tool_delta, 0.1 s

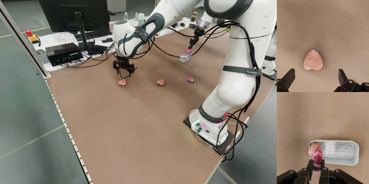R 525 528 1050, -20 97 -12, 72 23 66, 20. L -57 582 669, 5 100 -1, 95 -5 -29, 87. Camera 673, 6 75 66, 100 -8 0

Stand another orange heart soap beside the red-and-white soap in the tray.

R500499502501498500480 L496495503502500502501
